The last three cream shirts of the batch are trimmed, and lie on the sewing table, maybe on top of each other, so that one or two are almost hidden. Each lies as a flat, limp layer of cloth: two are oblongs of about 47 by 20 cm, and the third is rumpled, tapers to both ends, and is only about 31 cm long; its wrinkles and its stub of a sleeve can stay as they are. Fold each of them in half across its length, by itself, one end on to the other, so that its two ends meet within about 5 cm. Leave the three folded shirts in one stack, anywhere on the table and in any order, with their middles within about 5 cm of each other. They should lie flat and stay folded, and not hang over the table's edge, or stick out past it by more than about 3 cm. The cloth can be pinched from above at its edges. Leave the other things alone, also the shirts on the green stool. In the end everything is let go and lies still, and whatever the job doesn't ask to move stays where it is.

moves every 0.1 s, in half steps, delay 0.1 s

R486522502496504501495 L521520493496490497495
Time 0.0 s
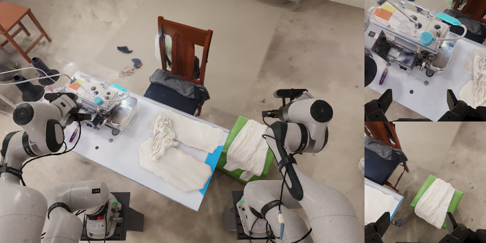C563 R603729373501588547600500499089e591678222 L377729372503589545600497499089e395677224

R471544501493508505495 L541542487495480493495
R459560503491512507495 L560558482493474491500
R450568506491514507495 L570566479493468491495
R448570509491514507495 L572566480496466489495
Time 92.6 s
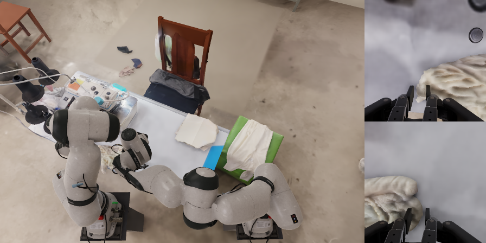C563 R424821354488599503597513478021e512706278 L352822367512599496595488471019e415670331

R504500499498500498484 L502504500500500500485
R501498496498500500490 L506504499500500500487
R501500496498500500490 L506504499500500500488
R501500496498500500490 L506504499500500500489
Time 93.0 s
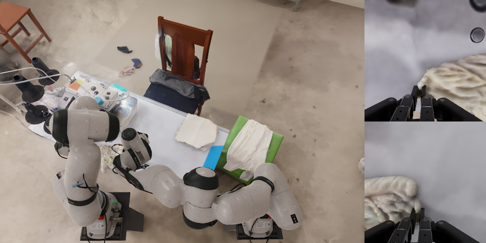C563 R424821354488599503597513477011e512706278 L351822367512599496595488471011e415670331

R501500494 L506504499
R501500494 L506506499
R501500494 L506506499
R501500494 L506506499
R501500494 L506506499
R501500494 L506506499
R501500496 L506506499
R501500496 L506506499
R501500496 L506506499
R501500496 L506506499
L506506499
L506506499
R502494498 L506486499
R502488498 L504466499
R502486498 L504444499
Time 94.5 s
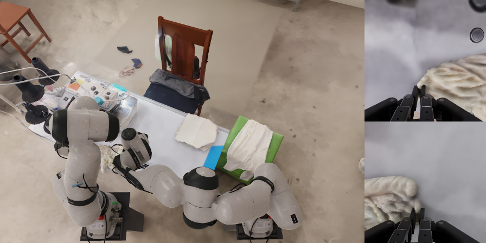C563 R424821354488599503597512477011e512706278 L351821367512599496595488470009e415670330

R500484500 L504426499
R510466502 L522416502
R518450503 L540414501
R526434504502502498490 L559410500
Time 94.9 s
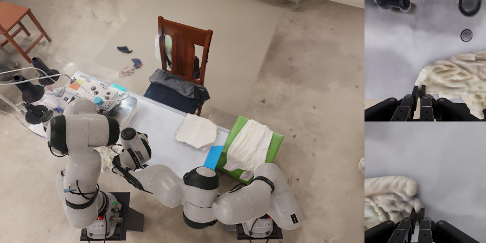C563 R424820353487599502597513477011e513705278 L351811367512599496594488469009e418666323

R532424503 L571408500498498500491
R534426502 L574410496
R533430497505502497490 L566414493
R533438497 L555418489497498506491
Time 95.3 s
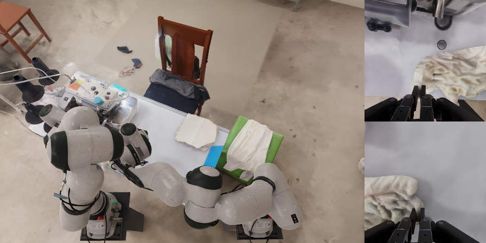C563 R425811355487599501596513477011e514701278 L361798369516599497594484468009e425663308

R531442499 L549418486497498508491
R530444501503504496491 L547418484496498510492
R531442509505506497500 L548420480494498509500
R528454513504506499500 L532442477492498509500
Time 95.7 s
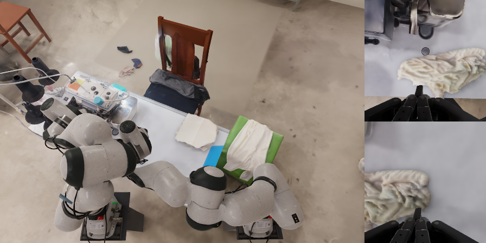C563 R426804354487599501597513477000e516696276 L370786370517599498593483467000e435666297

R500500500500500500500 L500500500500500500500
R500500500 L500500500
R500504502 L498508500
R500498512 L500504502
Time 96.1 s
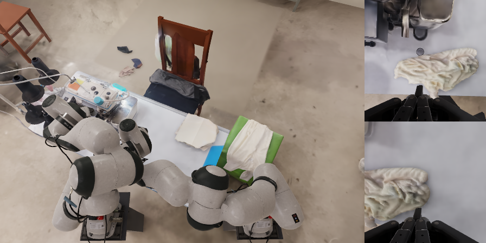C563 R426802352487599499597512477000e517694276 L373781370516599498593484466000e441668292

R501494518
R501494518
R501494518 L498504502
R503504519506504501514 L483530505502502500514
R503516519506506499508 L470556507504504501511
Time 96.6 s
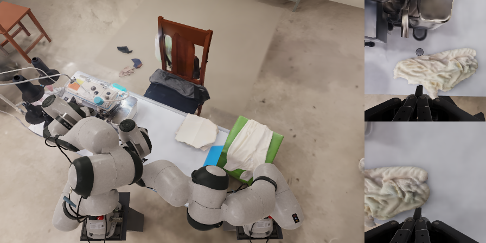C563 R426802352487599498597512477001e517694276 L374781370516599498593484467001e439668292

R503520517506506499506 L464564508506504501508
R503530517508508499505 L460578508506504499510
R501536516508510499508 L458586507506504499512
R499536516508510499507 L464576508506504499509
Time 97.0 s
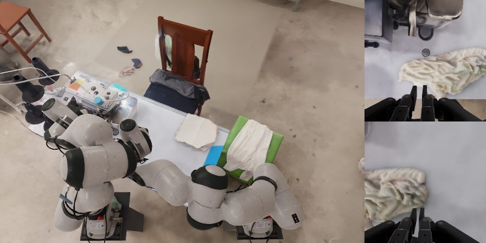C563 R427804352488599498596511476013e517695277 L369789371516599500592485464018e434665298

R499538518510510502507 L464582508506504499512
R497538520510512502508 L463584512508506499512
R497534520510510504506 L470574511508506499509e380466553
R499538518510512502508 L475574514509504497500e372472552
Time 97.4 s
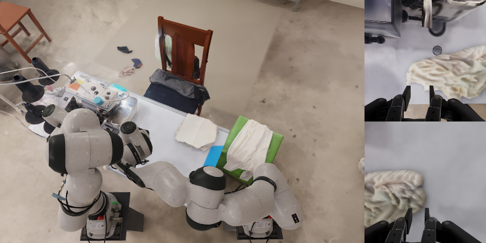C563 R428808353489599500596510474024e516697276 L362800371515599501592487462035e422661307

R499540518510512502508 L481570519509504497500
R497532518510512502507 L489552518507502497500
R497532518510510504506 L491548519506502499500
R495530517510510504506 L491544517
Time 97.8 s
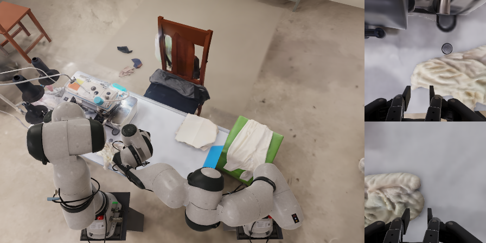C563 R429813353490599501595510471033e515700276 L359810372516599503591486461035e408659316

R495528517510510504505 L490548511
R495522517508508503500 L489538504
R495522517508508503500 L484536497499502508500
R495520517508506503500 L482534497497502508500
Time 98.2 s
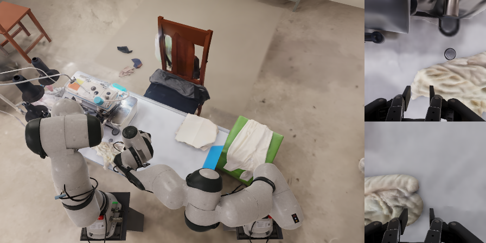C563 R429816353490599502595510470039e514701276 L360815374519598506591485461035e405661321

R493518517508506503500 L485530495497502508500
R493520517508506503500 L485530495497502508500
R491520517508506503500 L487530496497502508500
R491520517508504503500 L487528494497502508500
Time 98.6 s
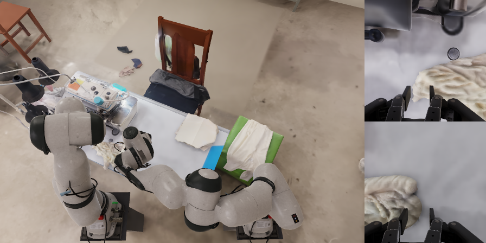C563 R429818354490600503595510469039e514702276 L359817375519598506591485461035e406663324

R489520516508504503500 L487528494497502508500
R489522516508504503500 L487530494497502508500
R489520516507504505500 L489528494497502508500
R489516516507504505500 L487524494495502507500
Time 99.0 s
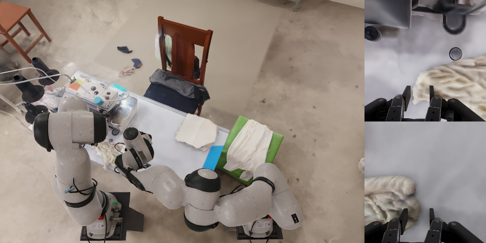C563 R429820353491600503595510469039e513703276 L359820375518598506591486460035e407664326

R489512516507504505500 L487518494495502505500
R489508516508504503500 L487514494497500506500
R489506516508504503500 L491514494
R491506515506502503500 L493512493
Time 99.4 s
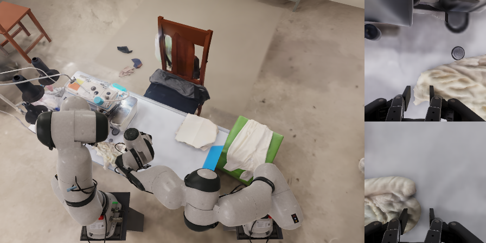C563 R429821354490599503594511468039e513704276 L359821375517598506591486460035e408665328

R494506511 L493512495
R497504506 L493508495
R499502504 L492506497
L494502497
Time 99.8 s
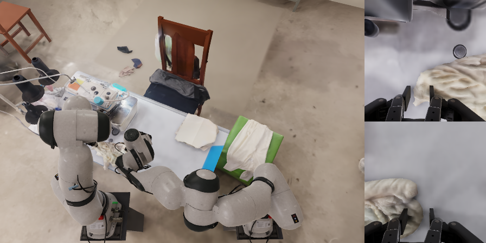C563 R428821355488599506594513468039e513705276 L358822374517598505591487460035e409666329

L496500499
L496500497
hold
hold
hold
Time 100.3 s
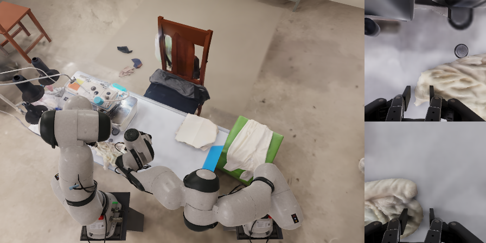C563 R428821356488599506594513468039e513705276 L358822374516599505591487460035e409667329

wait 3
R503500494 L498500500
R506500489 L494500501
R506502489500500500461 L494502501500500500465
R506502489500500500461 L496504501500502500465
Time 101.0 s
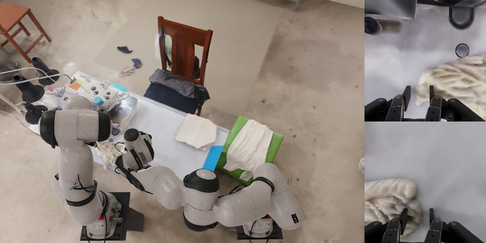C563 R428821356488599506594513468038e513705276 L357822374515599505591488460033e409667329

R506502489500500498464 L498502502500502500468
R508504489500500498474 L500504500498500500478
R508504489500500498484 L506504499498500498486
R508502489500500498489 L510504502498500498486
